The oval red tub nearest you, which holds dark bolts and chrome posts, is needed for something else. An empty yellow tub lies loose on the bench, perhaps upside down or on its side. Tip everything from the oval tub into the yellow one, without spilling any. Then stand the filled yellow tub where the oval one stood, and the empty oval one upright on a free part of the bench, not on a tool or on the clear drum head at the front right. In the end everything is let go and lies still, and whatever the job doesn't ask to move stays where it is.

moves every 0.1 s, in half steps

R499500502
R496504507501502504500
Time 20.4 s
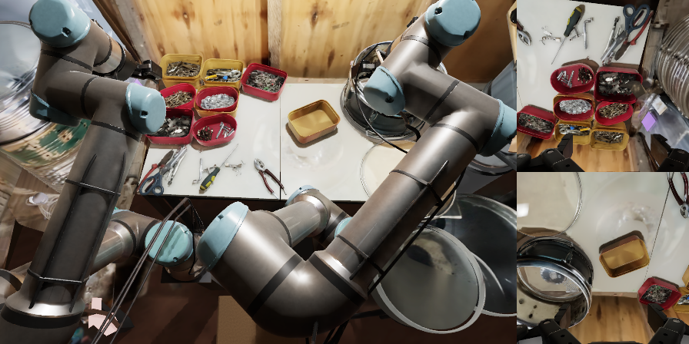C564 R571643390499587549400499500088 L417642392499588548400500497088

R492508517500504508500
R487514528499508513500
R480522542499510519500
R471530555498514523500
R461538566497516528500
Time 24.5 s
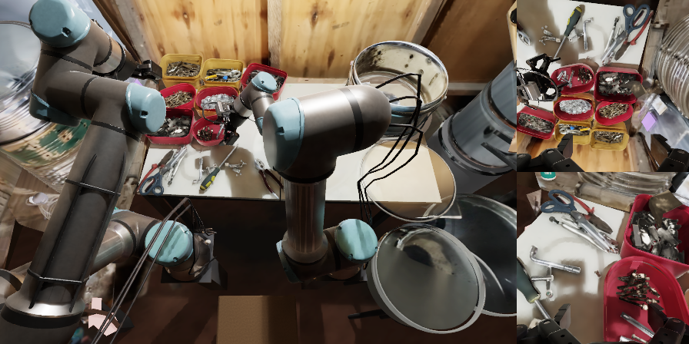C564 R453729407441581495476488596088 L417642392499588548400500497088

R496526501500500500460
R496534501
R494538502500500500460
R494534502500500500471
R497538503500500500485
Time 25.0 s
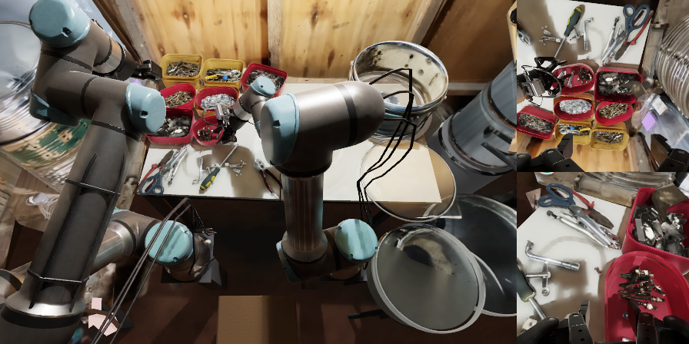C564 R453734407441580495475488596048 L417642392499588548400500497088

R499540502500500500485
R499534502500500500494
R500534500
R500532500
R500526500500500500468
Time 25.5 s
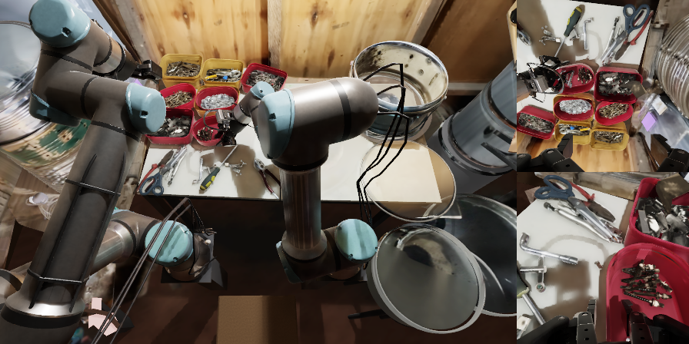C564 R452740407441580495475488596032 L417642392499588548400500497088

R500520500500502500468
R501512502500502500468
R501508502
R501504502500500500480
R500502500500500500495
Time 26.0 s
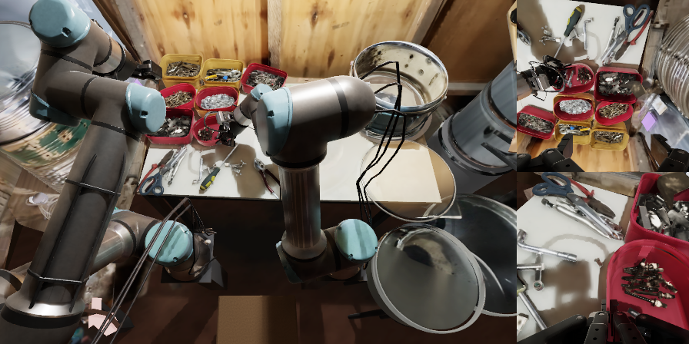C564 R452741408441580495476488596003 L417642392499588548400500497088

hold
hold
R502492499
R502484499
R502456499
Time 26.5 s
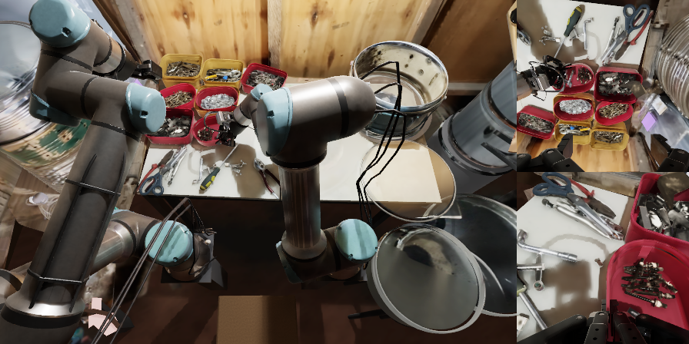C564 R452741407441580495476488596003 L417642392499588548400500497088

R501430502
R501400504
R501380504
R501378504
R501382504
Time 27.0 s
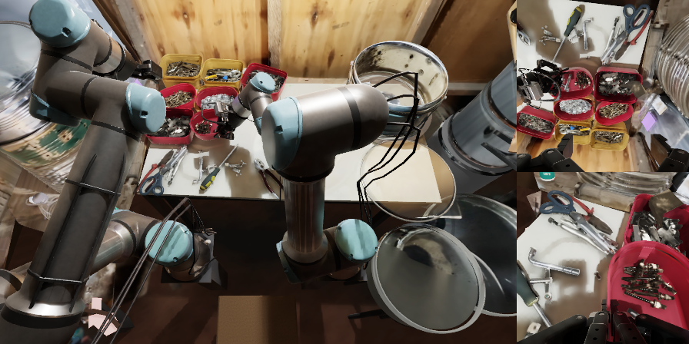C564 R452728407441580495476489596003 L417642392499588548400500497088

R501412502
R501440502
R501464502
R501478504
R501486504
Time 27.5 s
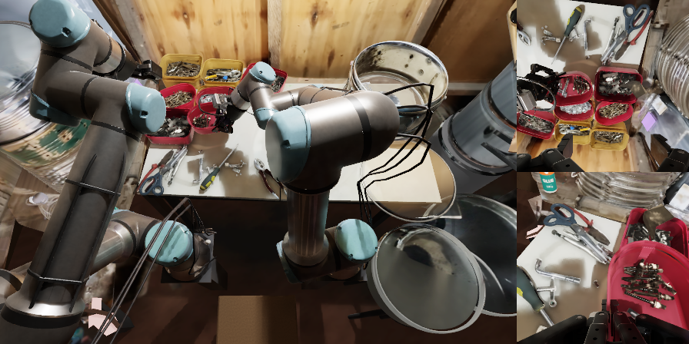C564 R452719407441580495476489596003 L417642392499588548400500497088

R501492504
R501496502
hold
hold
hold
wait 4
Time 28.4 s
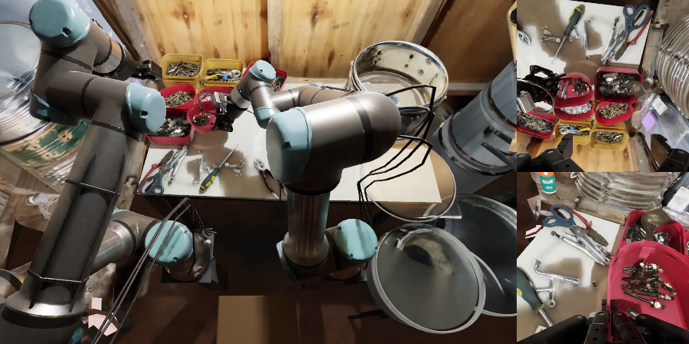C564 R452718408441580495476488596003 L417642392499588548400500497088

hold
hold
R516500506499504498497
R564492524501512496497
R636486547502526491497
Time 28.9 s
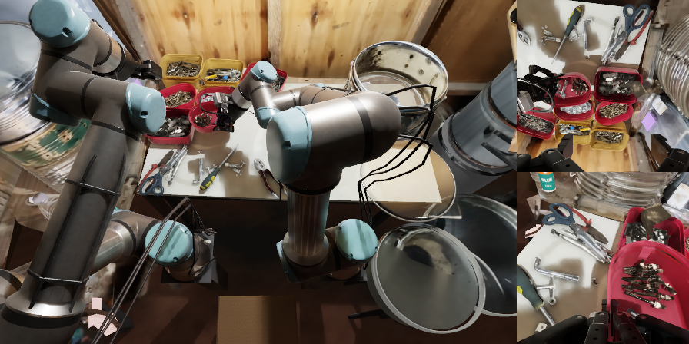C564 R455719409441581496478488597003 L417642392499588548400500497088

R720476564502544485497
R694478554503538487497
R753476549502550483497
R800478533501560481497
R750482521502550483497
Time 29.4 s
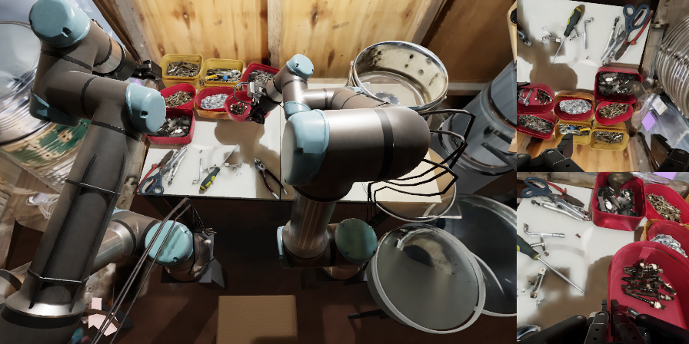C564 R489716417449585510500488599003 L417642392499588548400500497088

R791486498499560480497
R714490489498546486497
R751494465497554482497
R771498437495562481497
R719500443496550485497
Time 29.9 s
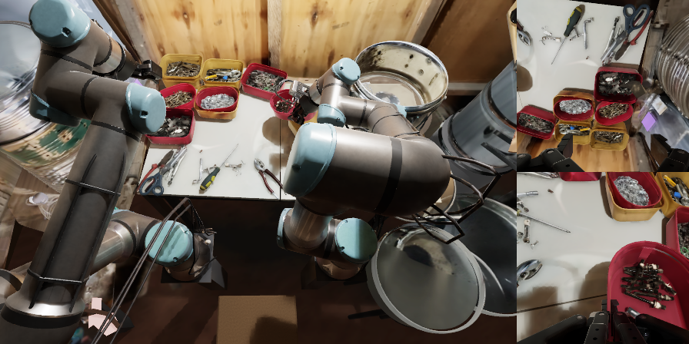C564 R528715415461590522527488596003 L417642392499588548400500497088

R724504423493556483497
R706510411492554484497
R687512408492552486497
R648510420493542487497
R598508441496528491497
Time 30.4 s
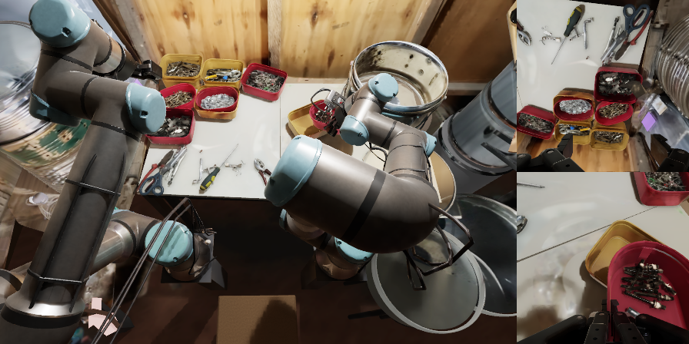C564 R558716403475593527551489586003 L417642392499588548400500497088

R557504464497516495497
R528502480499508498497
R512500491
R505498497
hold
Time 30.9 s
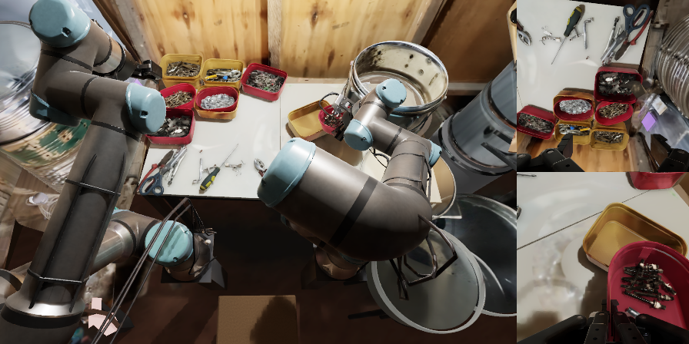C564 R563717399478594528555488583003 L417642392499588548400500497088

hold
hold
hold
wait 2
R496500509
R489500528
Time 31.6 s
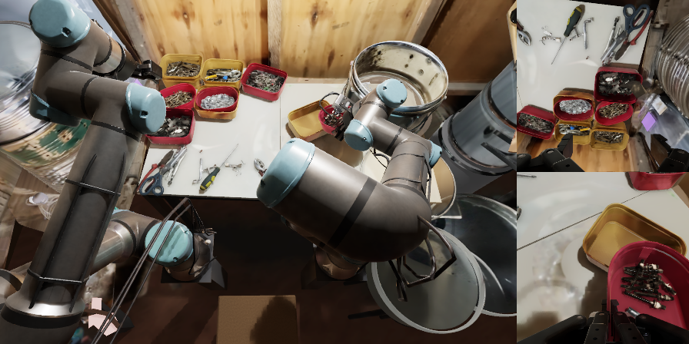C564 R563716399478593528555488583003 L417642392499588548400500497088

R483500538
R486500535
R490500525
R495500514
R498500507
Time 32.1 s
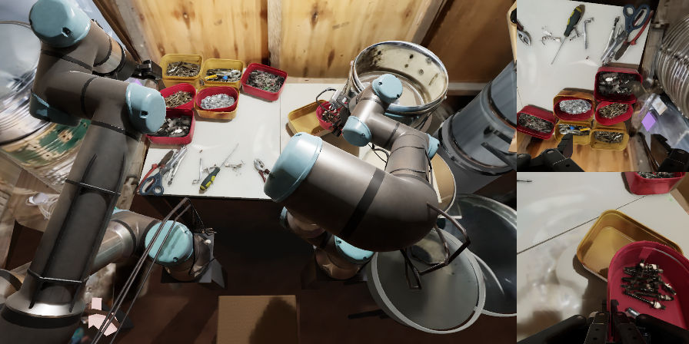C564 R561716403478593528555488583003 L417642392499588548400500497088

hold
hold
hold
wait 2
R500494500490500486497
R499488498481500474497
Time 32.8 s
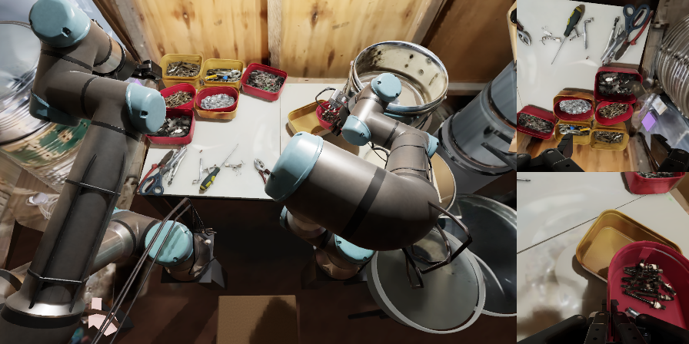C564 R561716404479594528555488583003 L417642392499588548400500497088

R498484499471500462497
R496482501467500453497
R494478502464500449497
R491476504463500448497
R487472507463500446497
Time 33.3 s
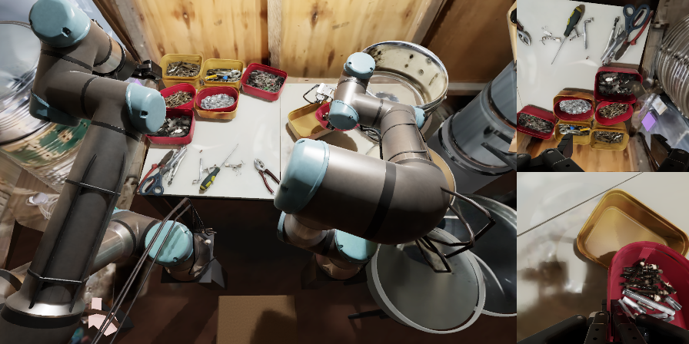C564 R560714404502599510552490585003 L417642392499588548400500497088

R484470510463500446497
R481470513463500446497
R477470516463500446497
R475474517463500446497
R472478520463500446497
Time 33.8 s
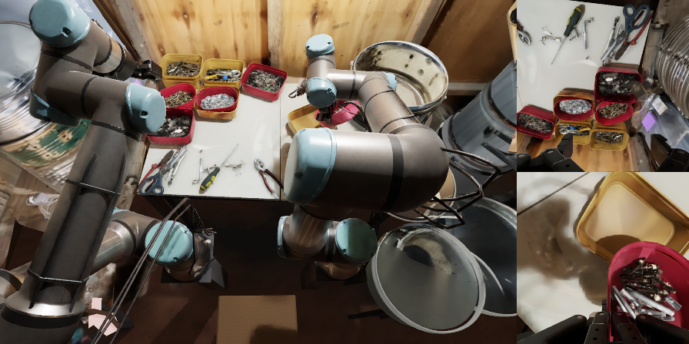C564 R558709406530595490550493586003 L417642392499588548400500497088

R470482520461500446497
R469488523461498446497
R467492523461498446497
R465496526461498446497
R472498520470498458497
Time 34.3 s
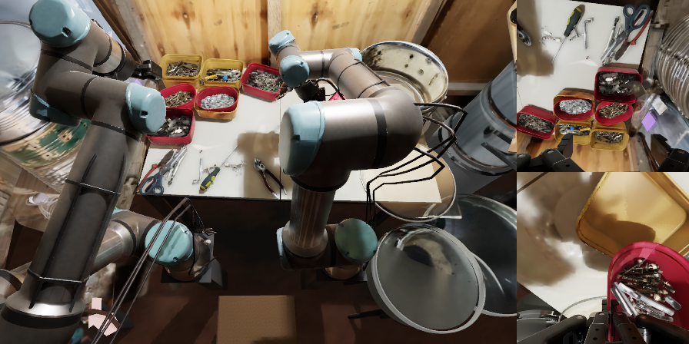C564 R553708409554579472549497587003 L417642392499588548400500497088

R472502520472498458497
R472504520473498460497
R475506517476500465497
R475508517476500465497
R475510517476500465497
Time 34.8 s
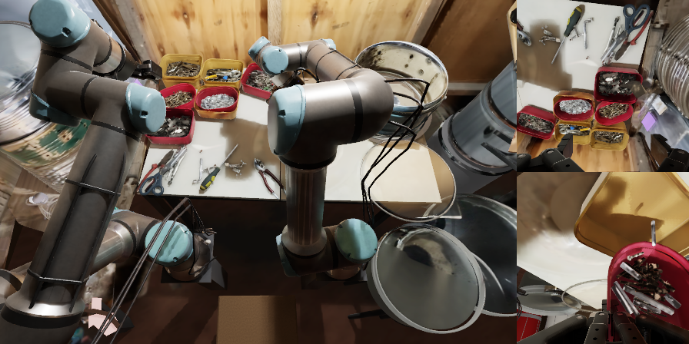C564 R549708412569562463548499588003 L417642392499588548400500497088

R475510517477500467497
R477510516475500467497
R477510516477500469497
R479510514478500471497
R481510513480500472497
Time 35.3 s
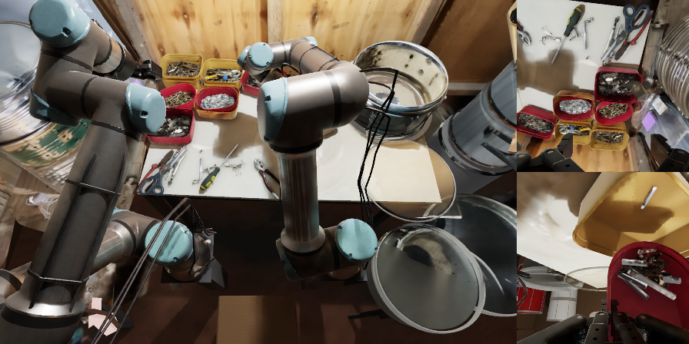C564 R546710415578545456548502588003 L417642392499588548400500497088

R486506510484500479497
R487506507485500481497
R489504507487500483497
R489504507487500483497
R489502507487500483497
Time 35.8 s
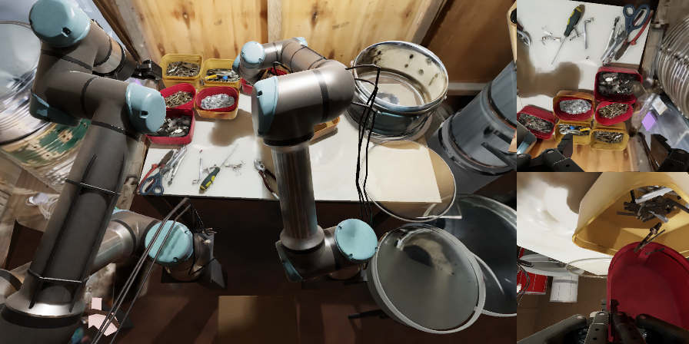C564 R544711416582534453549503587003 L417642392499588548400500497088

R489502507487500483497
R489502507488500485497
R491502504490500486497
R491502504491500488497
R493504504491500490497
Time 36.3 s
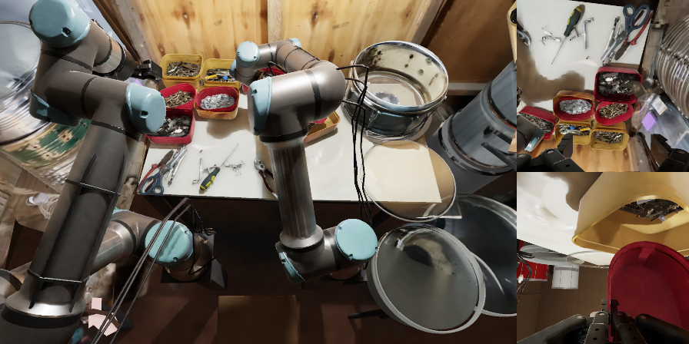C564 R542711417584525452549504587003 L417642392499588548400500497088

R493504504491500490497
R495504503491500490497
R495504503493500489497
R495502503494500491497
R495502503494500491497
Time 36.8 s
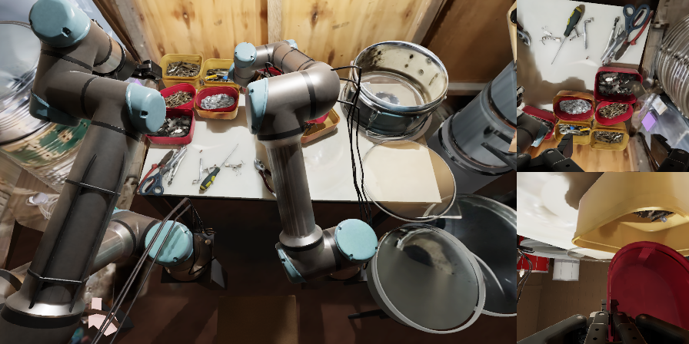C564 R541711418585519451549505587003 L417642392499588548400500497088

R495502503494500491497
R495502503492500492497
R495504503492500492497
R495504503492500492497
R495504503494500491497
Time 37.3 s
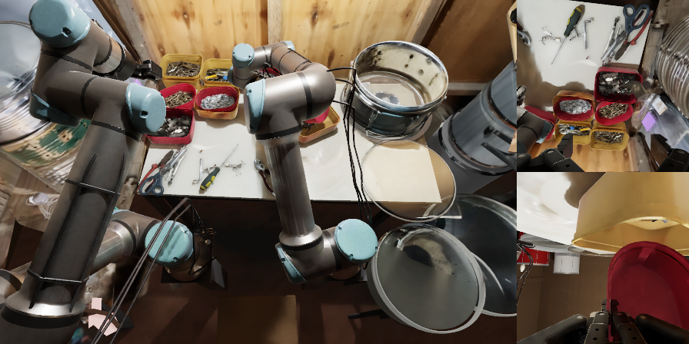C564 R540712419586513450549506587003 L417642392499588548400500497088

R496502501494500493497
R496502501497500495497
hold
hold
hold
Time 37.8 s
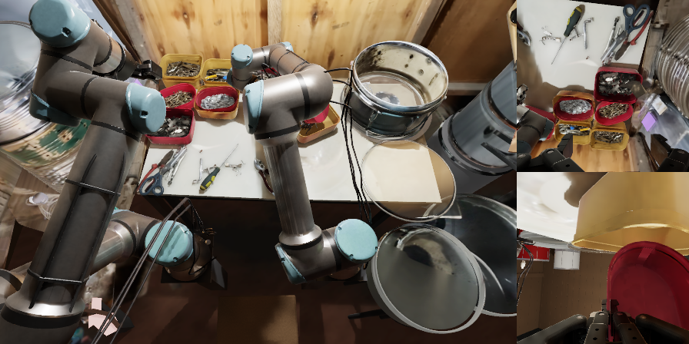C564 R540712419586510450549506587003 L417642392499588548400500497088

hold
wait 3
R504478493502498508497
R507456488504496515497
R511442480505494526497
R516436475507492533497
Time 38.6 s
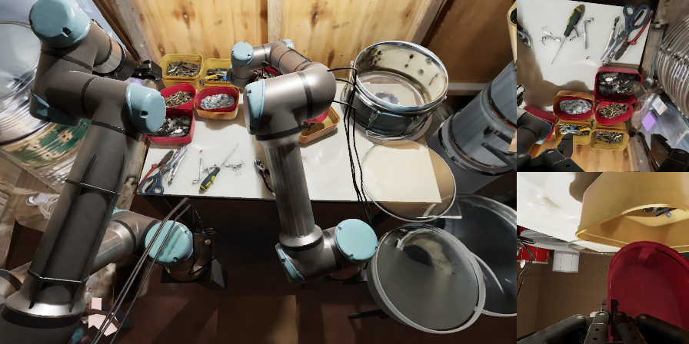C564 R540709417586515451548508587003 L417642392499588548400500497088

R519448470509490541497
R522462467510488547497
R521476470511490541497
R522486467511490543497
R522492465512488544497
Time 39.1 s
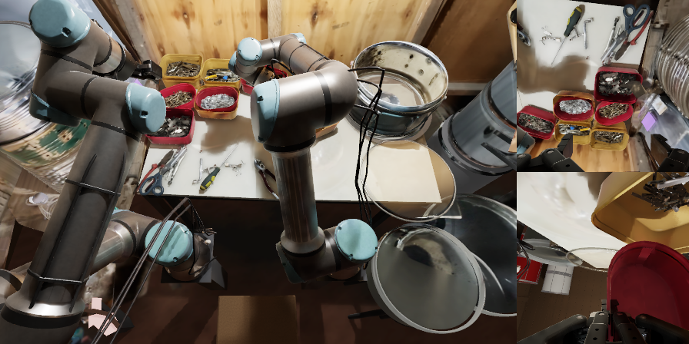C564 R543703413583536457541514590003 L417642392499588548400500497088

R519494470509490541497
R520498468509490543497
R520500468510490547497
R519500470509490541497
R519502468511490543497
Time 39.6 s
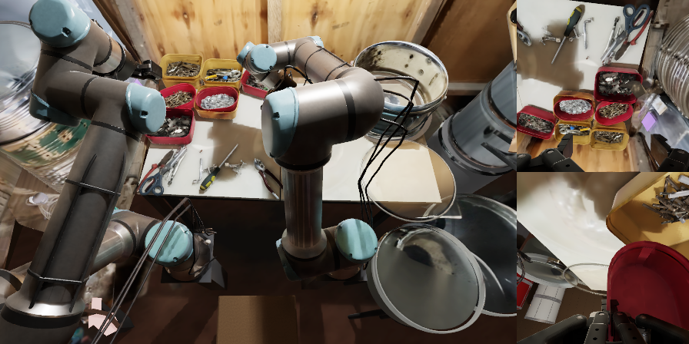C564 R546703408574556463533518593003 L417642392499588548400500497088

R520502468512488544497
R517502471510490539497
R519504468509490543497
R520504466510490545497
R517504471508490539497
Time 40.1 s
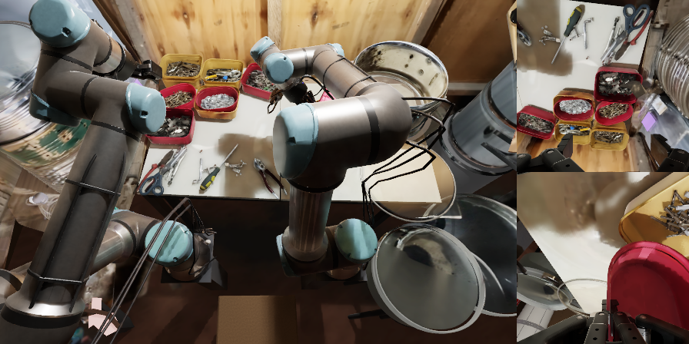C564 R548704403562573470524519595003 L417642392499588548400500497088

R519504468511490543497
R519504468512490544497
R515502471511490541497
R517504469511490543497
R519504468510490545497
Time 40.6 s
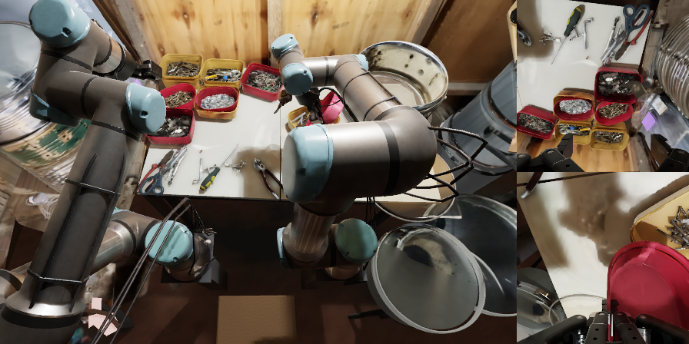C564 R551705398545586477514519597003 L417642392499588548400500497088

R515504471508490539497
R517506471509490543497
R519508468512490544497
R515508471511490541497
R517512469511490543497
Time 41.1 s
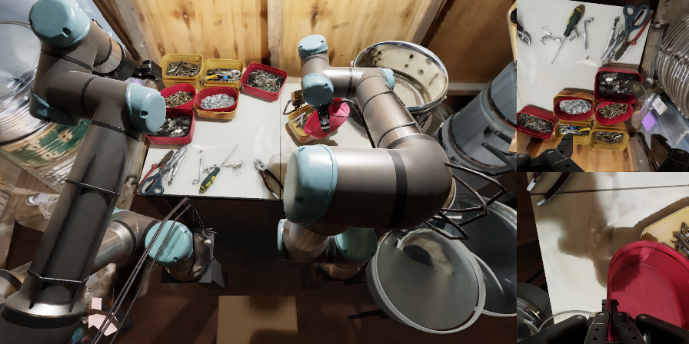C564 R553706394526595483505516598003 L417642392499588548400500497088

R517514469511490543497
R515514471510490539497
R517516471511490541497
R517518469511490543497
R515518471511490541497
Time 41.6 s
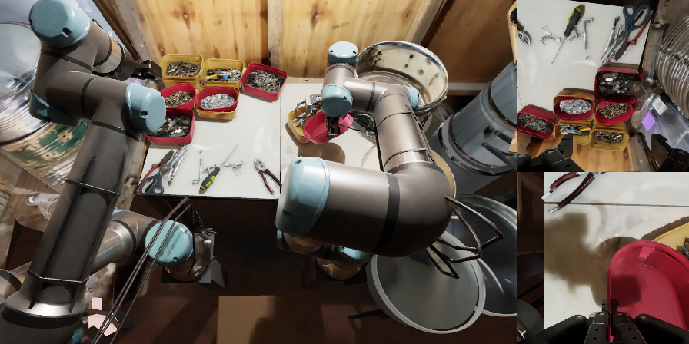C564 R556708389505599488497512599003 L417642392499588548400500497088

R515522471511490541497
R515524471511490541497
R517526469509492541497
R517530469509492541497
R515532469508492539497
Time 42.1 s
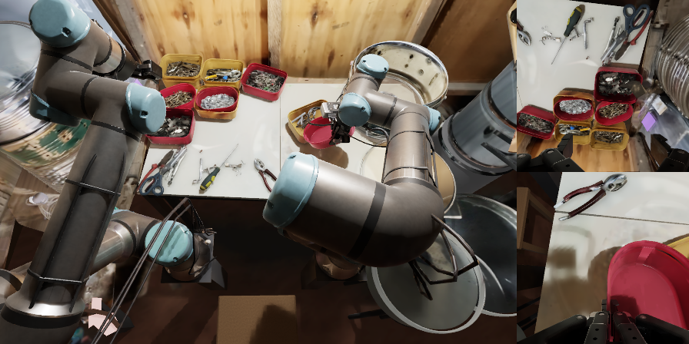C564 R558712385486599492491506599003 L417642392499588548400500497088

R515532471510492539497
R512528476509492533497
R512528476508492531497
R510530477508494531497
R512534476508494531497
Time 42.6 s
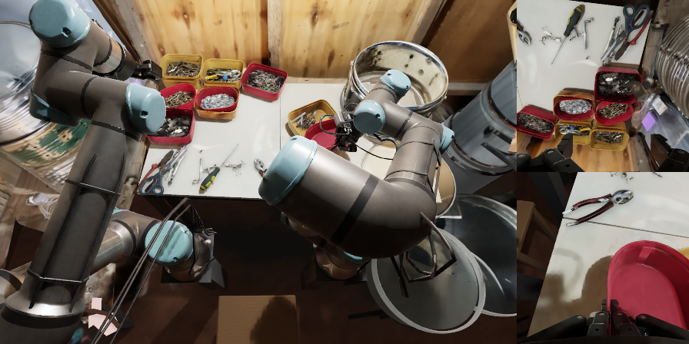C564 R560717381467594496485499599003 L417642392499588548400500497088

R510534477506494531497
R512536476506494531497
R512536476506492531497
R512538476506492531497
R510536477508494531497
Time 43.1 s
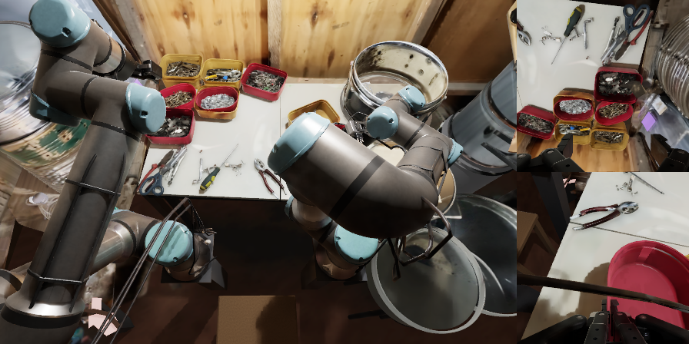C564 R562722378454589497483494598003 L417642392499588548400500497088

R512538476507494525497
R512538476506496521497
R512538476505496517497
R512538476504498515497
R511540479503498512497
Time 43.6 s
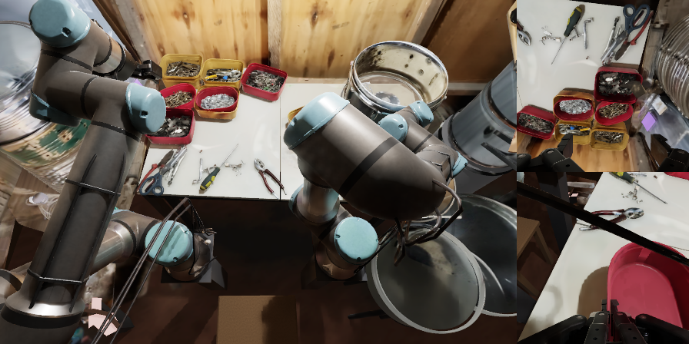C564 R564728374443582498481489598003 L417642392499588548400500497088

R509542481502500508497
R510544483
R509544485
R508544490
R504546493
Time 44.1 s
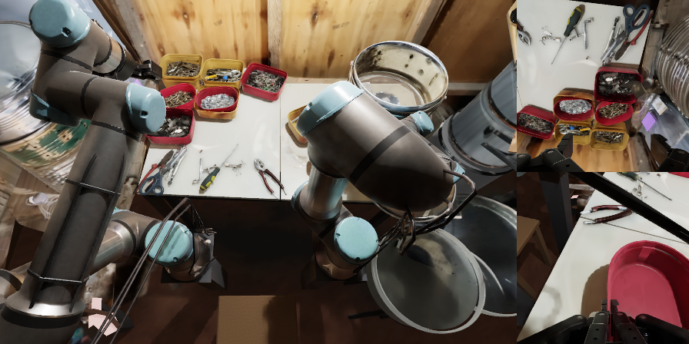C564 R565734371441580499481488597003 L417642392499588548400500497088

R503544495
R501540498
R501536498
R501526498
R501518498
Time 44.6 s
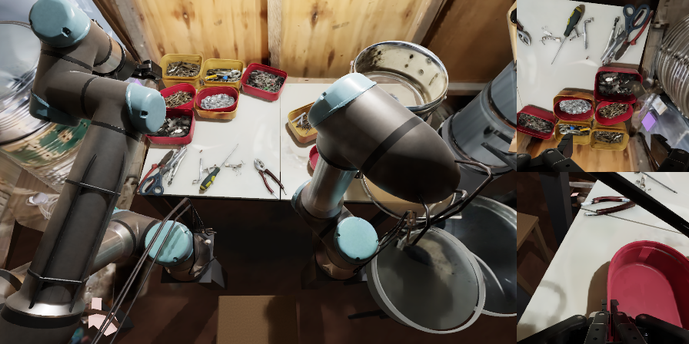C564 R565740371441580499481488597003 L417642392499588548400500497088

R502510499499500498525
R500506500499500498525
R500504500500500500525
R500502500500500500525
R499488498500500500514
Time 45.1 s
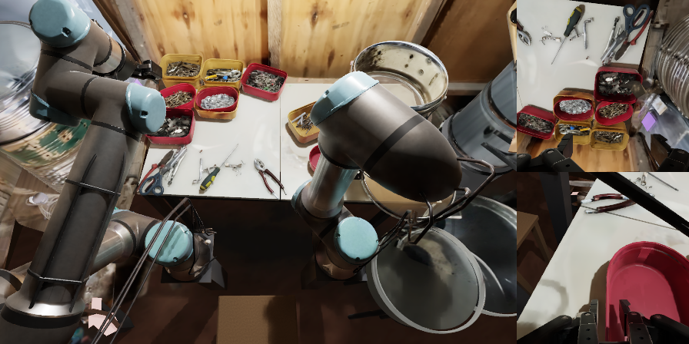C564 R565741371441581499481488597028 L417642392499588548400500497088

R499476498
R499436498
R502402501
R502378501
R502362501
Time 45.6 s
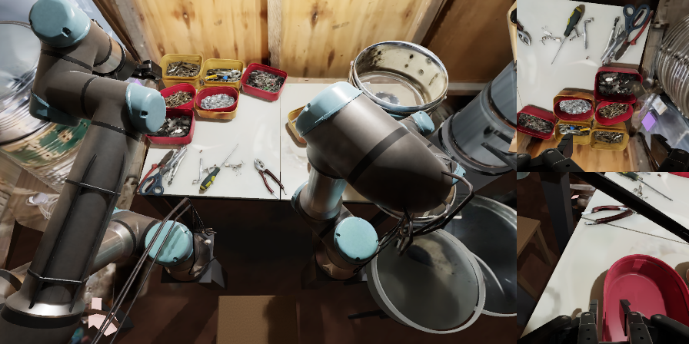C564 R565731371441581498481488597028 L417642392499588548400500497088

R500392500
R500424500
R500456500
R500476500
R500488500
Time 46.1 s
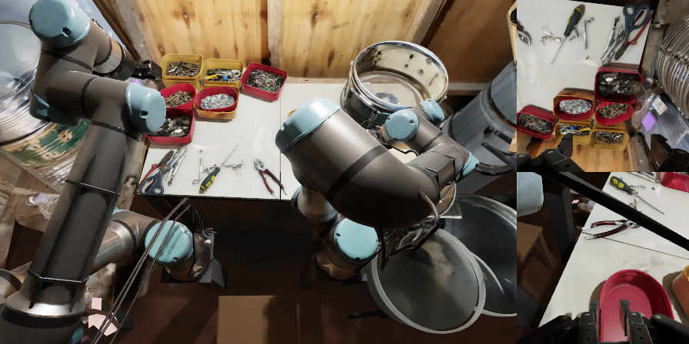C564 R565720371441581498481488597028 L417642392499588548400500497088

R502492499
R502496499
hold
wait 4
R503504510499498496500
R507510533499492488500
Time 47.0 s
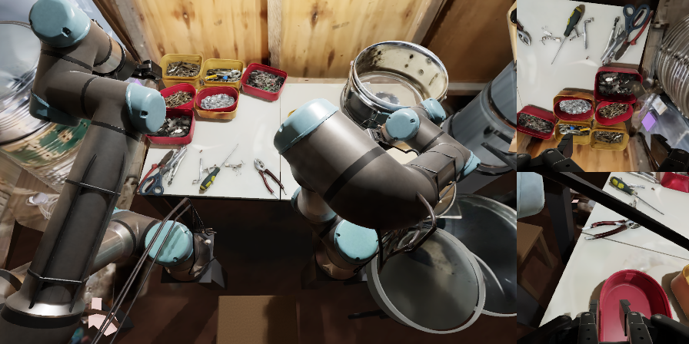C564 R566720371441581499481488597028 L417642392499588548400500497088

R510516570498484476500
R506524616499478463500
R493528663504474453500
R469530698509472448500
R442530714515474448500
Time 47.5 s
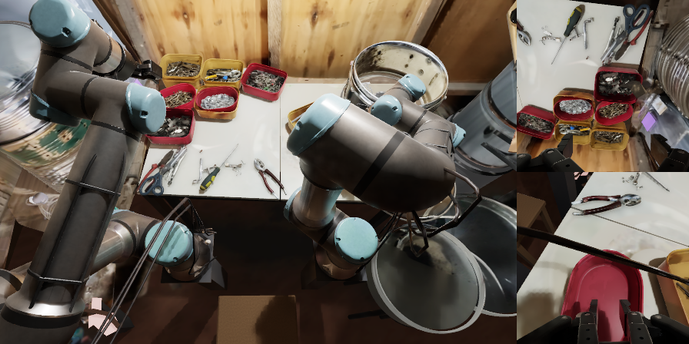C564 R567723386456589493470492595028 L417642392499588548400500497088

R423524704519478454500
R423518665518482466500
R439512613513488478500
R460506568509494487500
R476504535505496495500
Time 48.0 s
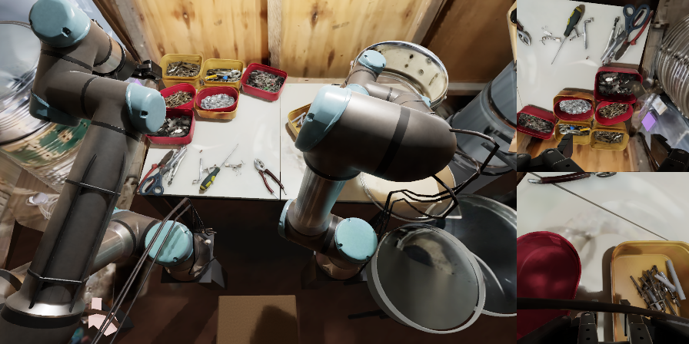C564 R557726411475597498459491591028 L417642392499588548400500497088

R488502518
R494502508
R495500503
hold
hold
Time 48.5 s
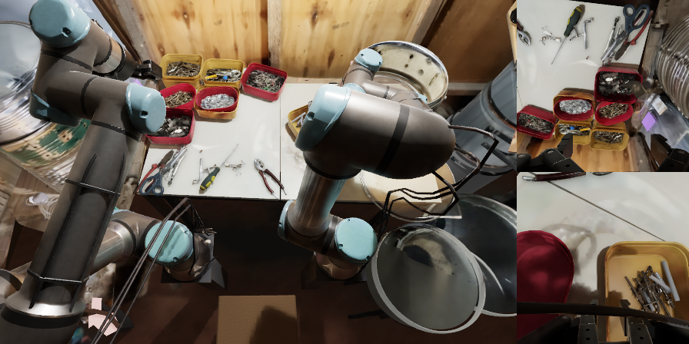C564 R556726413476597498458491590028 L417642392499588548400500497088

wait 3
R501512502
R501524504
R501524504
R500532506
R500538506
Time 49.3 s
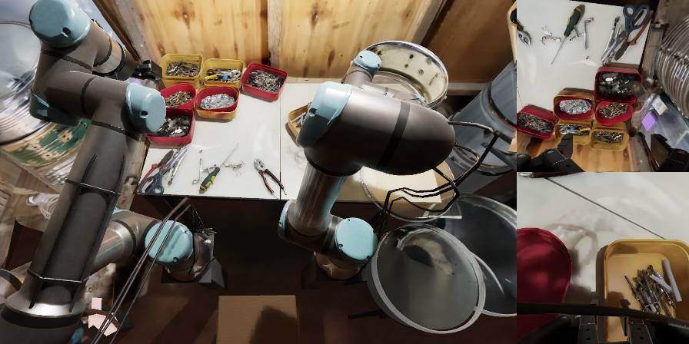C564 R556729414475597498458491590028 L417642392499588548400500497088

R499532504500498500500
R499536504
R499538502
R499538502
R500536500
